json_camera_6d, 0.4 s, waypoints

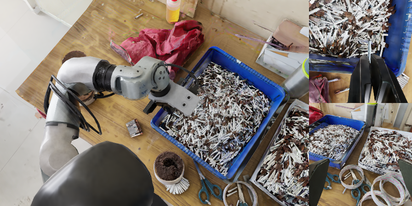R 215 280 466, 30 -77 56, 95 28 -12, 82. L 46 20 689, 31 51 80, -57 78 -28, 3. Camera 756, -2 -34 -94
{"right": {"position": [0.215, 0.280, 0.466], "rotation": [0.068, -0.566, -0.822, 0.952, 0.282, -0.116], "gripper": 0.082}, "left": {"position": [0.046, 0.020, 0.689], "rotation": [0.765, 0.369, -0.528, -0.566, 0.776, -0.278], "gripper": 0.003}}

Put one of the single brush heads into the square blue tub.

{"right": {"position": [0.215, 0.280, 0.466], "rotation": [0.067, -0.566, -0.822, 0.952, 0.282, -0.116], "gripper": 0.082}, "left": {"position": [0.067, 0.053, 0.734], "rotation": [0.686, 0.484, -0.543, -0.682, 0.688, -0.248], "gripper": 0.000}}
